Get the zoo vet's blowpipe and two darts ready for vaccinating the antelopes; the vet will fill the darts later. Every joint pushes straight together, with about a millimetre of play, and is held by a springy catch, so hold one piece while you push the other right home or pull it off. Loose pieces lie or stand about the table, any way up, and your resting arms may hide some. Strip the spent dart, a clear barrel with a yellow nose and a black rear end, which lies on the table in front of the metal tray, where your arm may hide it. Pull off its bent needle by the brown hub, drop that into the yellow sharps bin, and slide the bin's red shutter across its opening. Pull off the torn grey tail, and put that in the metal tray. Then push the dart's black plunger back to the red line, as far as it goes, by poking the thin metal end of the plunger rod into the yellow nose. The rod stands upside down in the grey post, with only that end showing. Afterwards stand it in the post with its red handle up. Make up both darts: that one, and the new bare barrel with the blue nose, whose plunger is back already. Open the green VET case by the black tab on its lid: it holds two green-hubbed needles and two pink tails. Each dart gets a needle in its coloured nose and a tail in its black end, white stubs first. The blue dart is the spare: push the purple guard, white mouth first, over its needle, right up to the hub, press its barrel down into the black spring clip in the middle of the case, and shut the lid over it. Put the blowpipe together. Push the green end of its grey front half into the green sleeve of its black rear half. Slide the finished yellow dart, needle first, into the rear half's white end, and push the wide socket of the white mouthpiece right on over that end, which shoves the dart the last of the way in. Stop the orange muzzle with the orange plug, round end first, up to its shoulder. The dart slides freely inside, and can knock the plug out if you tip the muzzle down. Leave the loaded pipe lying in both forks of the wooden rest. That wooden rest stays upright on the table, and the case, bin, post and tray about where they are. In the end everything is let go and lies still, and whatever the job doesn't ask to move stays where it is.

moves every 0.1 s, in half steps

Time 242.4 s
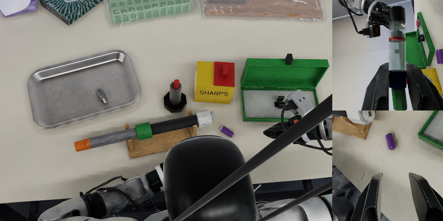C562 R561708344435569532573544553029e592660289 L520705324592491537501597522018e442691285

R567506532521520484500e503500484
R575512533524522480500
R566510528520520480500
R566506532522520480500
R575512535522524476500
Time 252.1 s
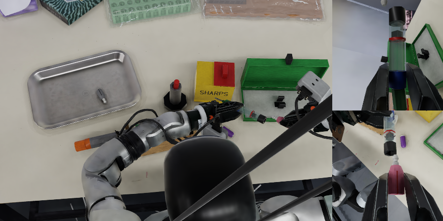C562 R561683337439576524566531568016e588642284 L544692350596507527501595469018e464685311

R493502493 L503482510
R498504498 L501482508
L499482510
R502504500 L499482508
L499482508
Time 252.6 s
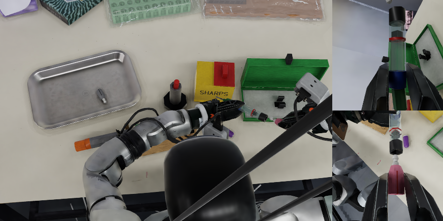C562 R560683336438575523565532569016e588641283 L545690351596507527502595468018e464685312

L499488506
L500492504
L500496502
hold
hold
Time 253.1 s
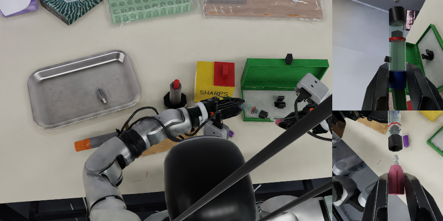C562 R561683336438575523565533568016e588642283 L545689352596506527503595468018e464684312

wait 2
R498500502
R494500505
R493500507
R493498509
R495500510
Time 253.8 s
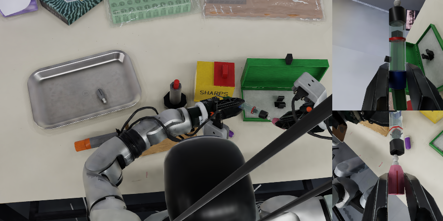C562 R559684337437574523565535568016e589644285 L545689352596506527503595468018e464684312

R493500509
R495500510
R493500509
R491502509
R489502511
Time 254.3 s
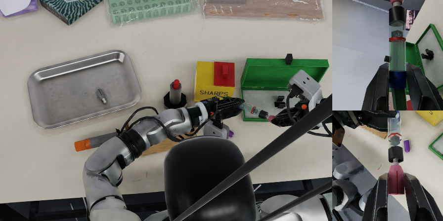C562 R557685339437574523565534567016e589646287 L544689352596506528503595468018e464684312

R487502511
R487502511
R489500507 L502498496
R494498503 L504498496
R494496501 L505496494
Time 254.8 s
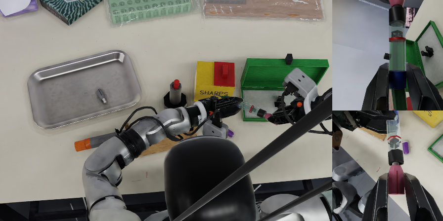C562 R556685341438575523566534567016e590649290 L544690353595507529503595468018e464684312

R494496501 L505498494
R498496500 L505496494
R500494496504496502490 L505496494
R500496496 L502498498
R500496498
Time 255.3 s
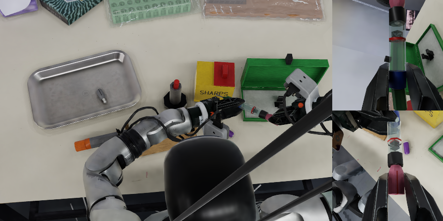C562 R556685340437575523565534568016e590648289 L545689352596506527503595468018e464684312

hold
hold
hold
hold
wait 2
R498498500500500500514
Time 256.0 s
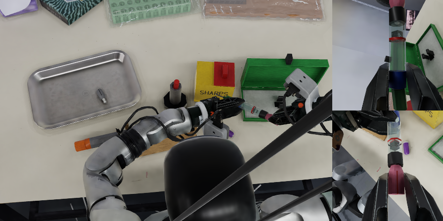C562 R556685340438574524565533568017e590648289 L545689352596506527503595469018e464684312

R500498500500500500514
R500498500500500500511
L498504504
L498504504
L498504504
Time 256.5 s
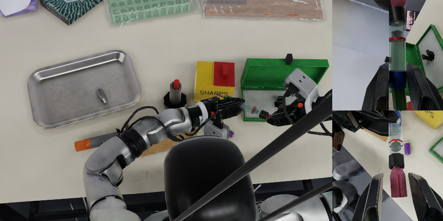C562 R556685340437574523565534568028e590648288 L545689352596505527503595469018e464684312

hold
R510492499
R516484495
R531470491
R539460487
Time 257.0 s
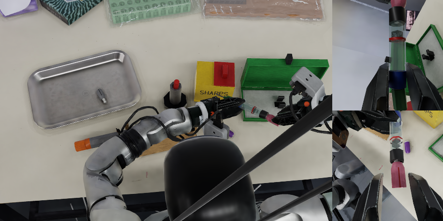C562 R558681339437574523565534568028e589646287 L545689352596506527503595469018e464684312

R535468493 L494500499494496495490
R524484498 L488500497489492491490
R518498506502498498500 L480496496479484482490
R517504508504496498500 L476492498474480478490
R515516511506496499500 L474492500470478475490
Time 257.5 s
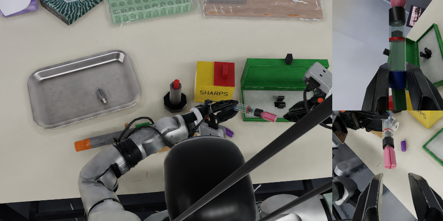C562 R563678339436573524564533570028e589646287 L541690352593501537516589457018e461688308

R511528513506496499500 L474490500470478475490
R501542516506498501505 L472492498470478475490
R490546519508496503505 L472492498472478475490
R480556518510496503505 L472492498472478475490
R474560518514496503500 L472494498472478475490
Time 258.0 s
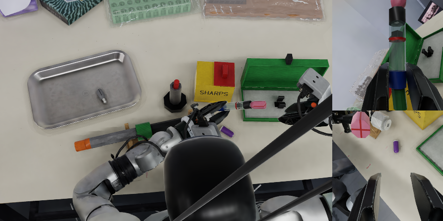C562 R563688343437573527563528573034e590648288 L534690352584495553540572443018e457694301

R469564513516496505500 L470494497470476475490
R463562513518494506500 L472496496470478475490
R457562508521494508500 L472494496472478475490
R457560506521496508500 L472496496472478475490
R458558502523498508500 L472496494472478475490
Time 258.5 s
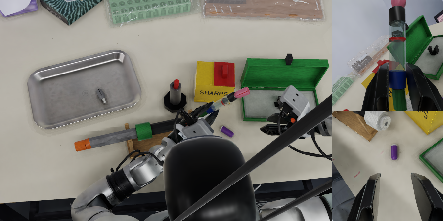C562 R555702344433566534560520578034e591653288 L527690352571495570562549439018e457699295

R458556502523498508500 L475496492470480475490
R462558499524498506500 L475496492470480475490
R462558499524498506500 L477496492470480475490e519526471
R476536498518498502500 L487498493481488482490e516520479
R482534502514500499500 L487496493485488485490
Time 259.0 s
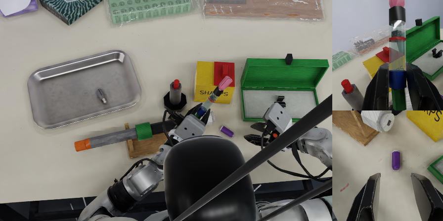C562 R549713346431557545560511579034e592663288 L521690352559500581578525443018e459703290

R486536505514502499500 L486498495485488487490
R484542503512502501500 L489498491483488484490
R492528499508502499500 L495498492489494489490
R494522499506502499500 L497500492491496491490
R492522499506502499500 L497500492491498493490
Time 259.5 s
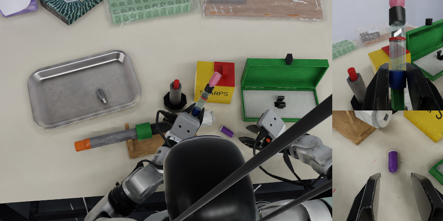C562 R547719347432553550562505579034e591669288 L518690353552503585584514448018e461705288

R490524499 L499500490491498493490
R492520499504500498500 L499500490491498493490
R494520499504502500500 L501500490493496491490
R492516501506500501500 L501500490493496491490
R492518501506500501500 L501500490493498493490
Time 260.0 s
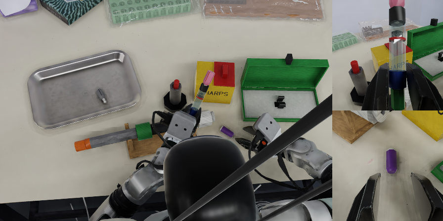C562 R546723348433551554563501577034e590674288 L516690352548506588588506452018e463706287

R492514497 L503500490494500495490
R492506495 L507500491
R495502494 L509500491
R495502494 L511500491
R493502493 L511500491
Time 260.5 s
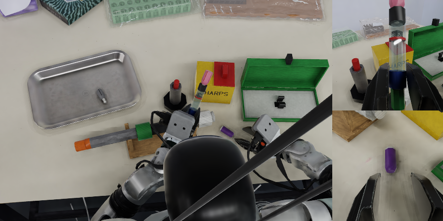C562 R546724349433551555564500577034e590675288 L515691352547508588588503453018e463706287

R495502494 L509500493
R495502494 L506500495
R496500496 L504498496
R496500498
hold
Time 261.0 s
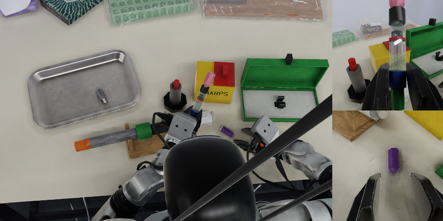C562 R545724348433550554563500578034e590675288 L516691351548508587587503452018e464706286

hold
hold
R494504505
R487510511
R483514515
R484516517500504498500
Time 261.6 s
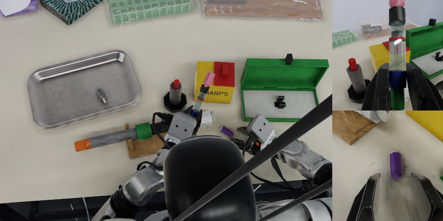C562 R542726350432550554563501578034e589677289 L516691351548507587587503452018e464706286

R487516515
R487514515
R489514513
R491512513
R493510509
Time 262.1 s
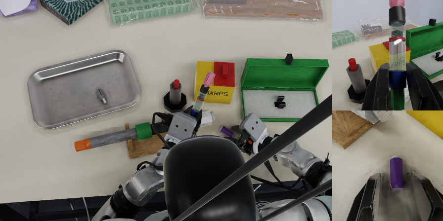C562 R539728352433550555564501577034e587681291 L516691351548507587587503452018e464706286

R493506509
R497504506500500498465
R498500504500500500465
R500500502500500500479
R500498502500500500486
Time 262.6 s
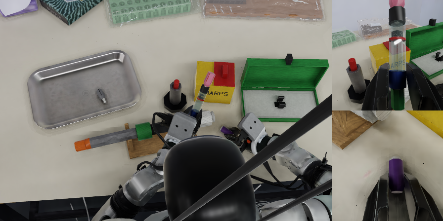C562 R539729353434551555564500577015e586681292 L516691351548507587587503452018e464706286

R500498502500500500486
R500498502500500500486
R500490502
R500484502
R500470502
R500456504
R498444504
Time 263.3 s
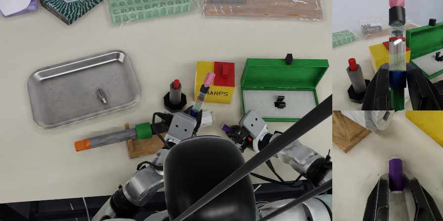C562 R539725353434552554564500577015e588679292 L516691351548507587587503452018e464706286

R496436502
R496454502
R496474502
R498490504
R500492504
